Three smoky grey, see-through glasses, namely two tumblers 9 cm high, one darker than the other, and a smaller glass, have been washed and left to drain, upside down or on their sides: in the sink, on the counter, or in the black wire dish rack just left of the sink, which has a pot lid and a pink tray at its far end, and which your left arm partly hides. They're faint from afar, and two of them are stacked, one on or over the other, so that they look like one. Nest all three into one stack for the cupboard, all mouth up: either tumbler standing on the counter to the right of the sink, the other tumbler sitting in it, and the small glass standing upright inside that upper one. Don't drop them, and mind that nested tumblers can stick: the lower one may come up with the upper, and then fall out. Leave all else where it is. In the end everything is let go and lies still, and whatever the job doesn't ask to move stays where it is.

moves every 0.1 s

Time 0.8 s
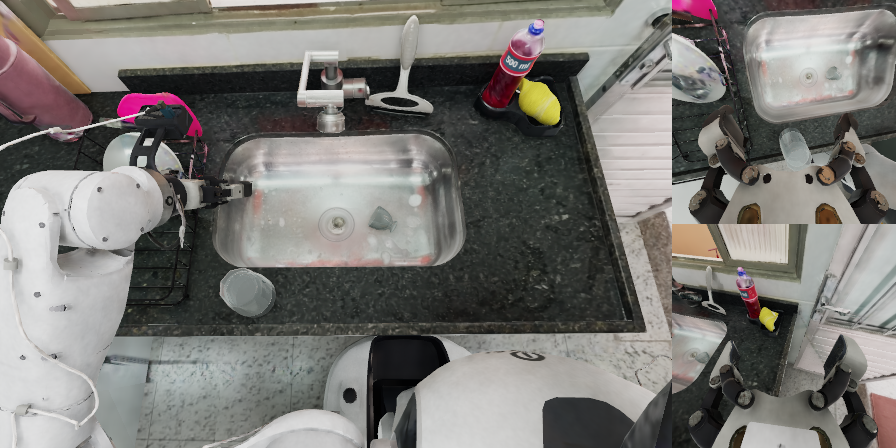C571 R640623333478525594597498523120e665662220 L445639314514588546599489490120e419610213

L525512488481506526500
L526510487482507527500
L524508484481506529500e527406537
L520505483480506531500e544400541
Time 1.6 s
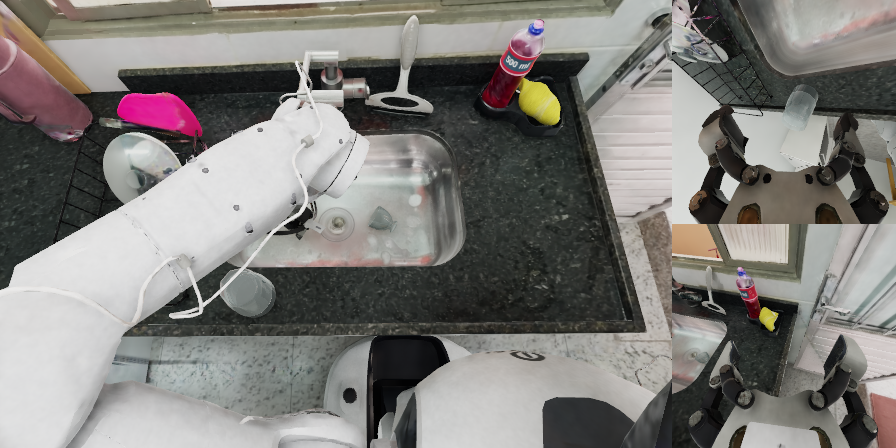C571 R640623333478525594597498523120e665662220 L463647301456590498585540465120e443563243

L493509469487498498500
L485508464489494488500
L479509458490490479500e466512456
L475508456491489475500e467514445
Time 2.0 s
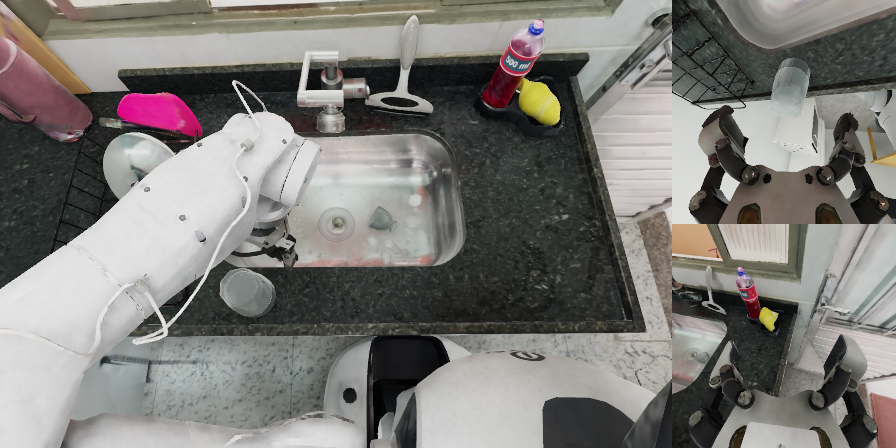C571 R640623333478525594597498523120e665662220 L458650288471594481592522466120e439563236

L479506467495491480500
L486504479497493487500
L494501490499497493500e497501486
L497500497e502496495
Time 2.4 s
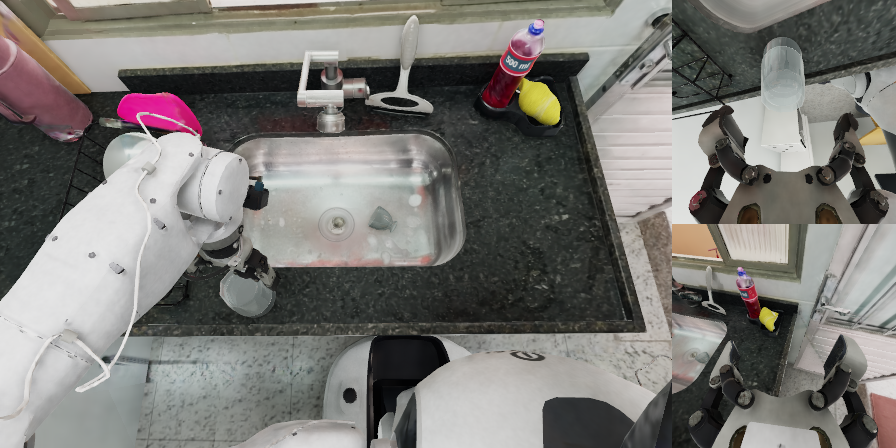C571 R640623333478525594597498523120e665662220 L453652278494596474597499474120e432567223

hold
hold
hold
L499507499
L499514497
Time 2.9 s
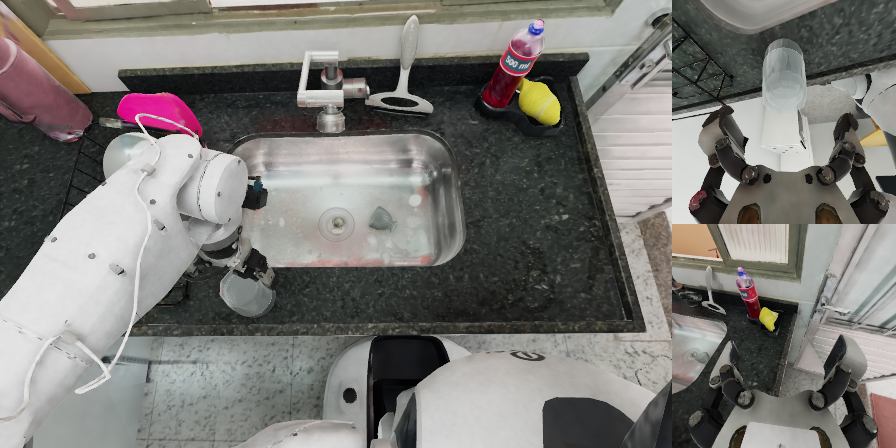C571 R640623333478525594597498523120e665662220 L452654278494597475597500474120e433566223

L498524493e508491505
L497531491499500501500e510488508
L495531488
L497531488
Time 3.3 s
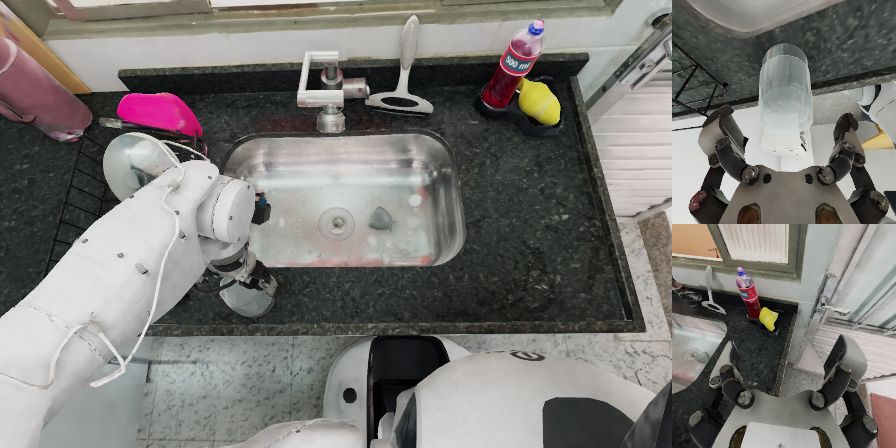C571 R640623333478525594597498523120e665662220 L451664275493597475597501474120e435565225

L498524491e504497508
L499517493e507494508
L498508496499500501460
L500503497499500500460
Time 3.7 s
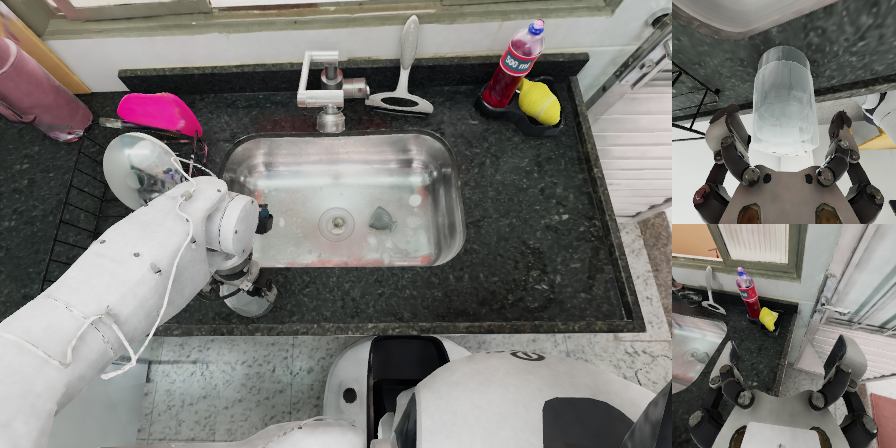C571 R640623333478525594597498523120e665662220 L451671273493596475597500474099e436564228

L500501499500500500460
L500500499500500500460
L500500499500500500460
L500501499500500500460
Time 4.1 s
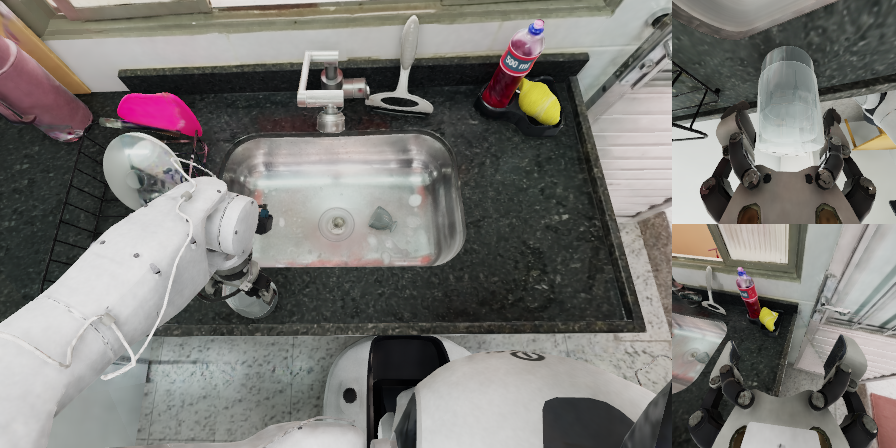C571 R640623333478525594597498523120e665662220 L451671273493596475597500475089e436564227

L500501500500500500460
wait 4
L500498500
L500496500
L500491500
L500486500e511487497
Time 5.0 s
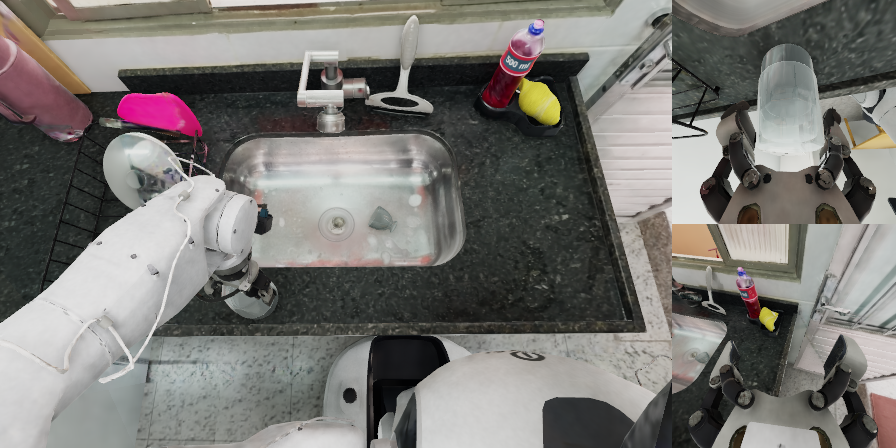C571 R640623333478525594597498523120e665662220 L451669273494596474597500475089e436563227

L499488501e512486498
L498491501
L499496501
L499498501
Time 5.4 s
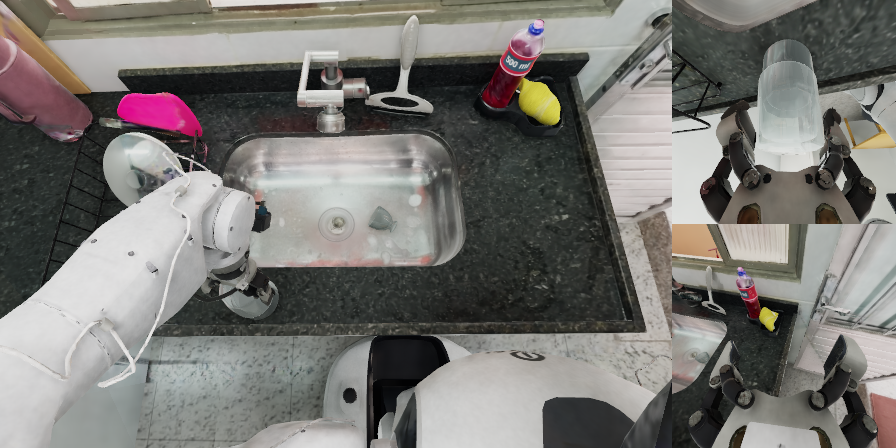C571 R640623333478525594597498523120e665662220 L451666273493596475597500475089e439560226

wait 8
R496500499498499501500 L500492500
R493501497497498503500 L500484500
R484500494493496505500 L500467502
R477501491489495508500 L501453503e522478482
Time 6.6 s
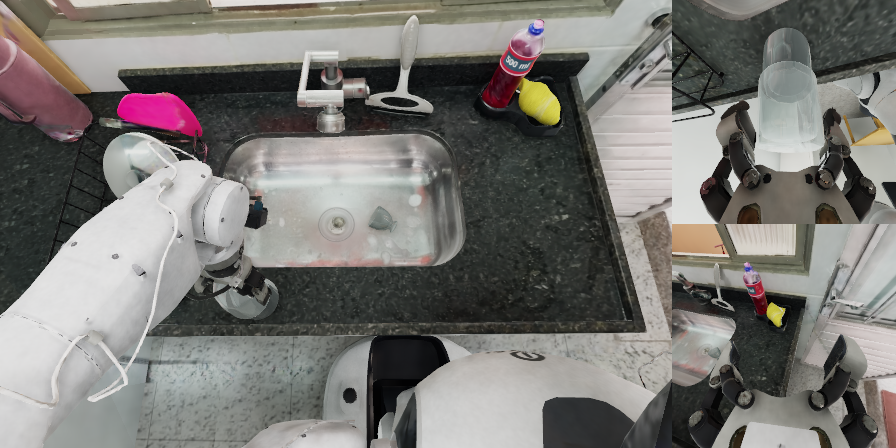C571 R635624331473531591596506527120e667660222 L451657272494596473597499474089e441557222

R470499489486493510500 L508453508504502496490e523478479
R465499488485492511500 L512459509507504494490
R465499488484492511500e520469509 L525474511511507487490
R465500487484492511500e521465506 L536484514515510482490e495505474
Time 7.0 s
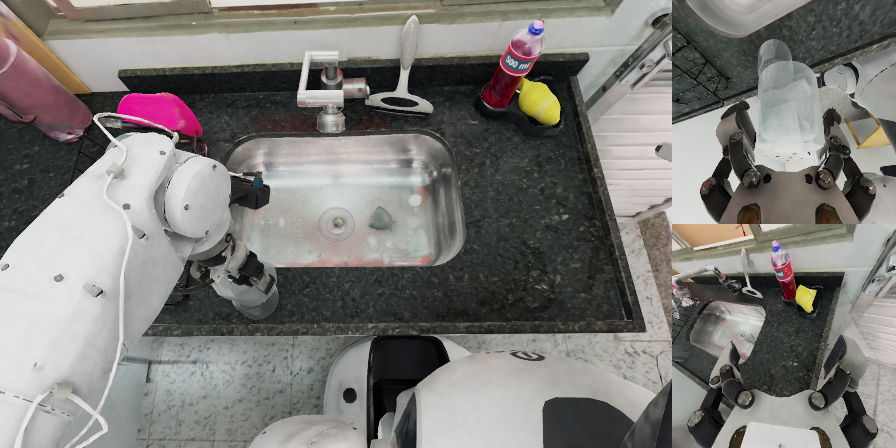C571 R621625325456545578589530533120e672652227 L459643276506599485594490466089e445554213

R467501487483492510500 L546493515516512478490e490510477
R466501487483492511500 L547495515517512477490
R466500487484492512500 L550497515517512475490
R465500487484492512500e506480511 L549497515517512476490
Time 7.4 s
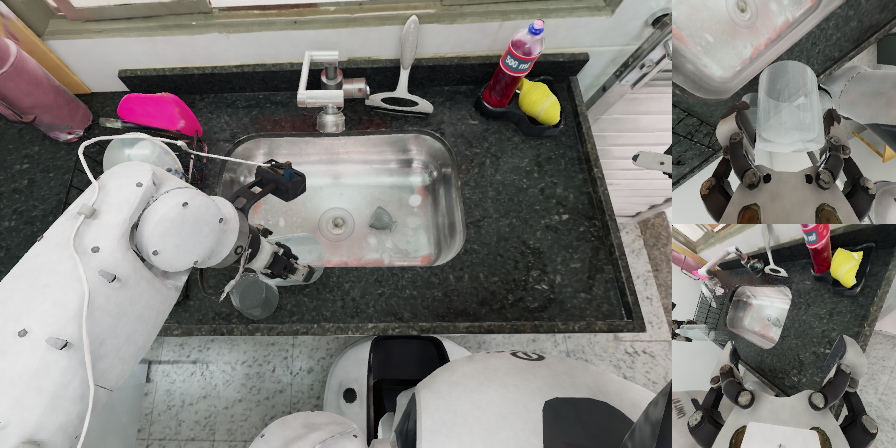C571 R606625319439553559578553533120e675644233 L478641284536593506579472446089e438562206

R464500487484491512500e505481512 L549497514517513476490
R467501488483492511500 L550496514517513475490
R465500487483492512500 L551496514517513475490
R463499487484492513500 L551496513517513475490
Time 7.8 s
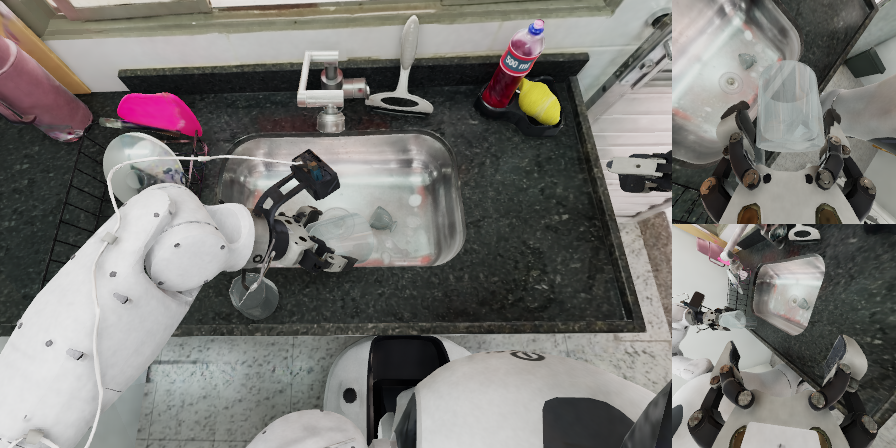C571 R594626313426554541566570527120e674641239 L495640290563576517560467427089e428574206

R463500486484491513500e493501517 L551495512516513475490
R463500486483491513500e493500515 L551495512516513474490
R466502488483492511500 L551495513516513474490
R464501487483492512500 L550495513515513474490
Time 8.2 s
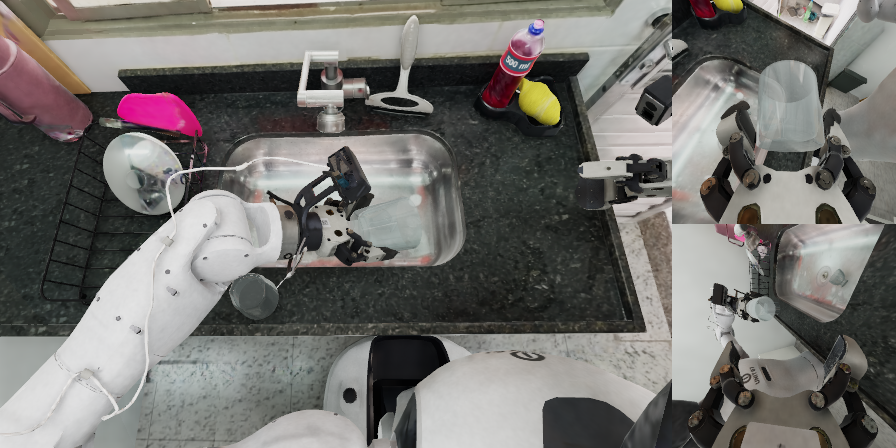C571 R578625307412546516548587512120e669644247 L517638296589542517530474408089e420603218

R463501486484492512500 L551493514516513474490
R463501487484492512500e485511513 L551492514516512473490
R466505491489494508500e490506510 L549491513515512474490
R471509497495497503500 L546491513514512475490
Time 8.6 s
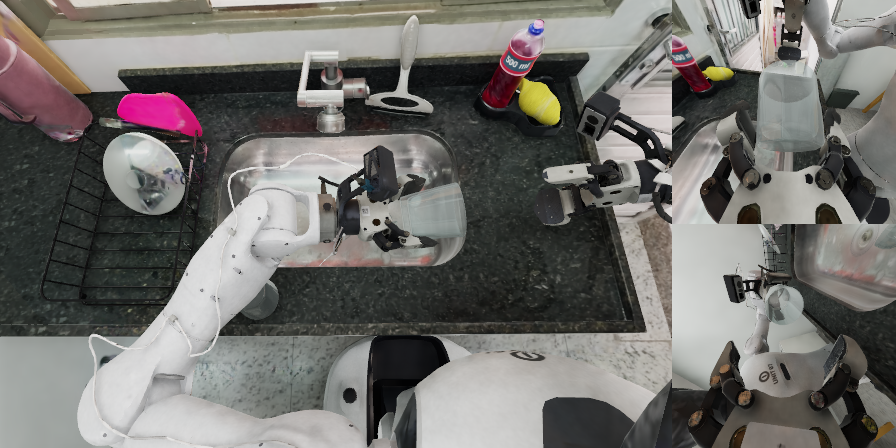C571 R564626302406535501535594500120e663648252 L536636302600507506506491401088e428639232

R479506498 L534492511510509481490
R486504498 L523493507506506487490
R494502500e503496500 L510494504503502493490
R498501500e505494499 L504495501501501497490
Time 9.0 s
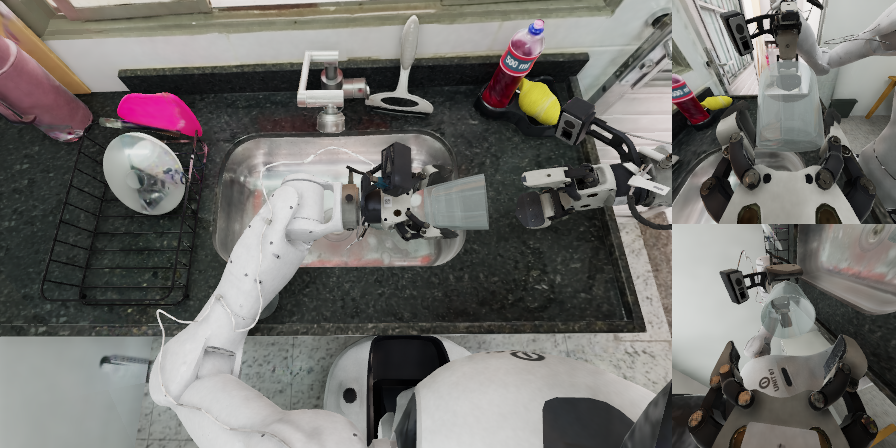C571 R559628302406534499534594499120e661650254 L544635304600493498498499400088e439653239

L500497500
L501497500
L501497499
L501497499
L501498499
hold
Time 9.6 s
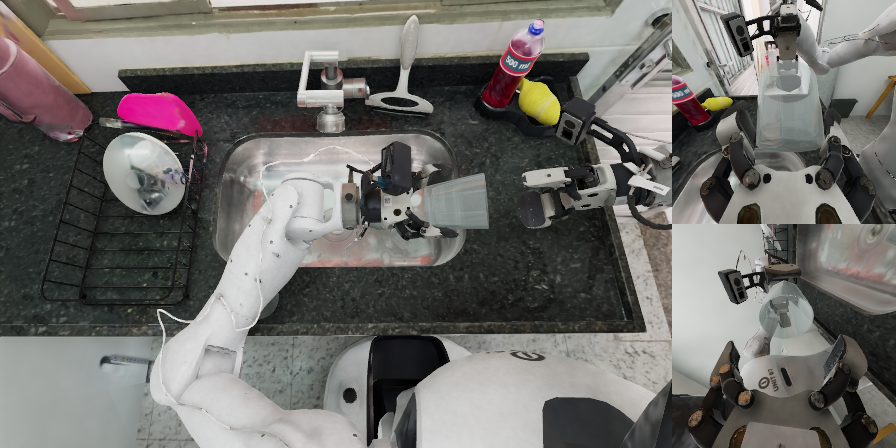C571 R559628302406534499534594499120e662649254 L544635305600492498498500400088e439653239

hold
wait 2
R494502501500501501500
R488504502
R478508500500500502500
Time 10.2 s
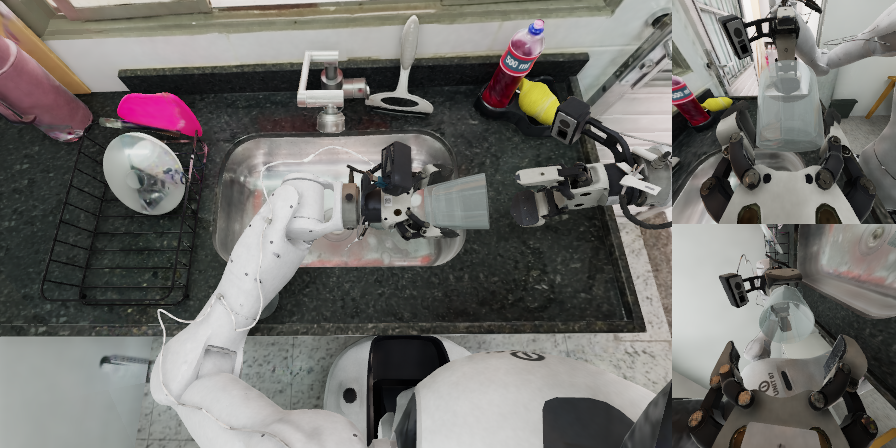C571 R556629303406533501533594499120e660650255 L544635304600492498498500400088e439654239

R473511501e491505507
R471511499e491503508
R472510499
R478506498
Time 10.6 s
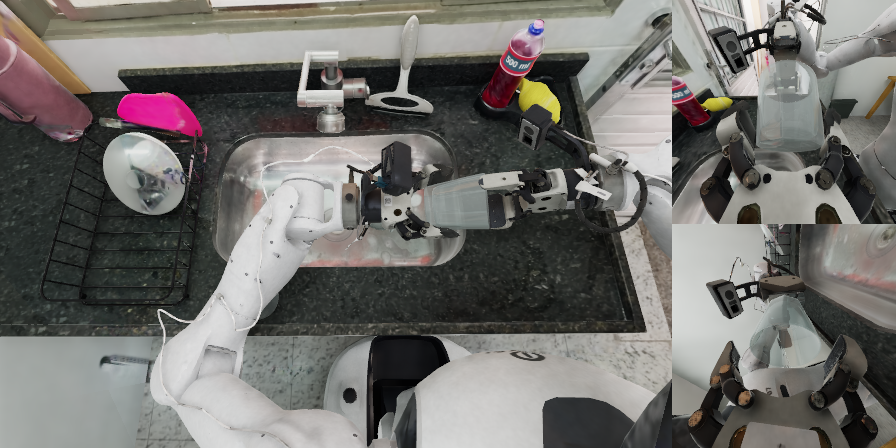C571 R546633303405532501532595499120e656652258 L544635304600492498498500400088e439654239

R484505499
R492502500500500501460e500497502
R496501499500500501460e503496500
R500501500500500500460
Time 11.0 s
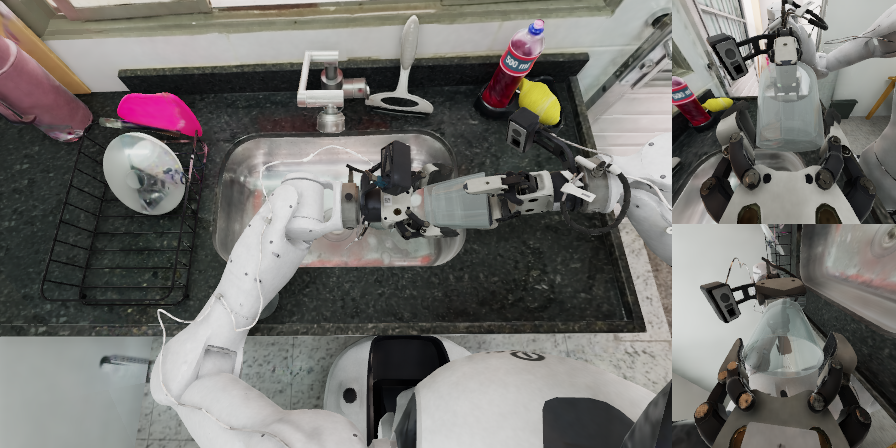C571 R543634303405532501532595499102e655652259 L544634305600492498498500400088e439654239

R499500499501499500460
R499500499501499500460
R499500498500500500460
hold
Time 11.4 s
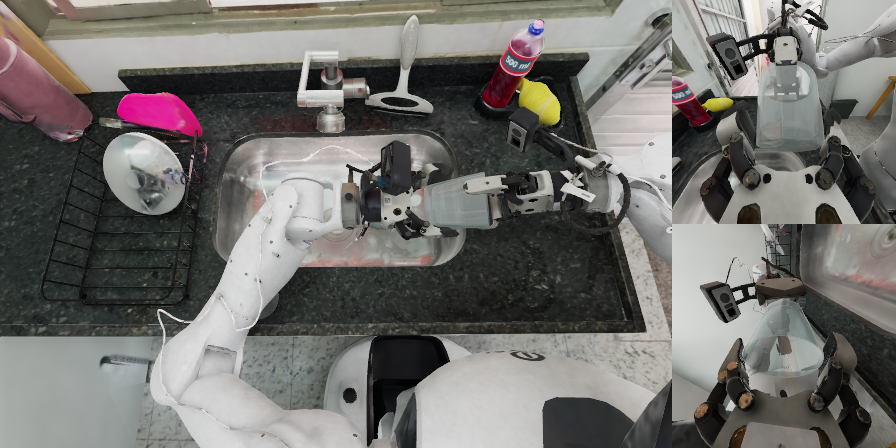C571 R543634303405532501532595499102e655651259 L544634305600492498498500400088e439654239

hold
hold
hold
L500501500500500500522
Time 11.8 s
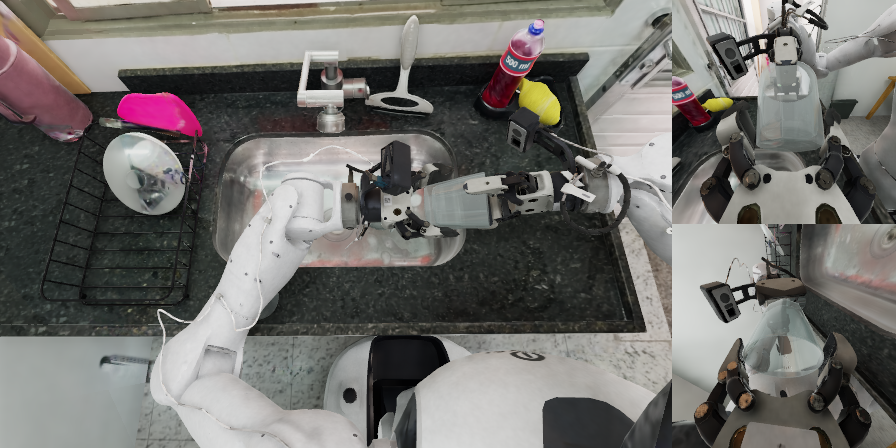C571 R543634303405532501532595499102e655652259 L544634305600492498498500400089e439654239

L500501500500500500522
L500501500500500500519
hold
hold
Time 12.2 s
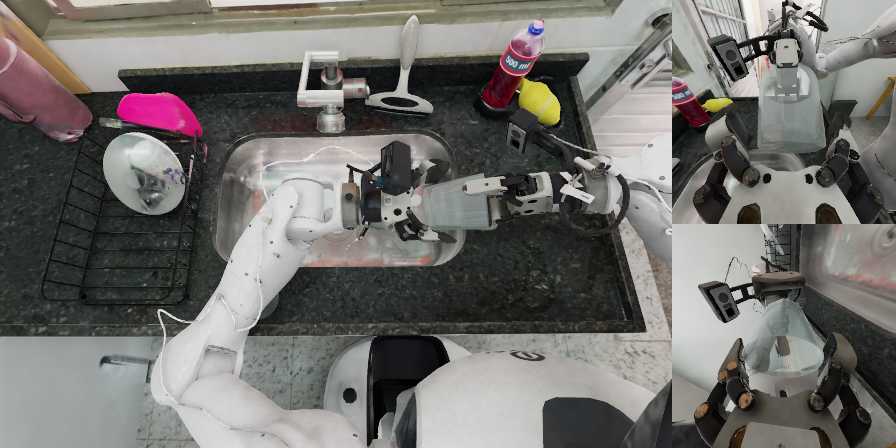C571 R543634303405532501532595499102e656651259 L544634304600491498498500400109e439653239

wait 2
R507497500 L492502500
R515494500 L485504500
R529503501501500491490 L467508500500500503512
R538512501501499482490e527463498 L454511499501501505512e450412500
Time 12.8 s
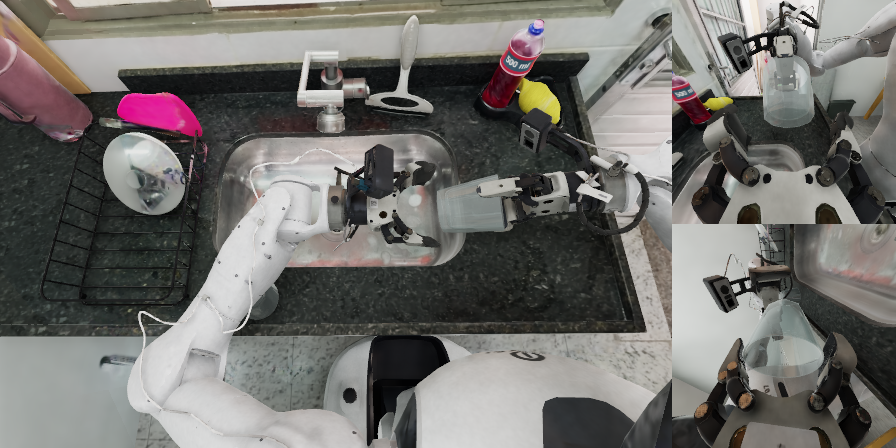C571 R550635302408539499539592499102e660647258 L536635303600491497497501400116e433644238

R543520502502499474490e526451502 L444518493504503517508e454382502
R544525502502499469490 L441521486506505524500e473377498
R544526502502498468490 L431519482508507529500e487374492
R543525502503498469490 L415520479510507534500e497370483
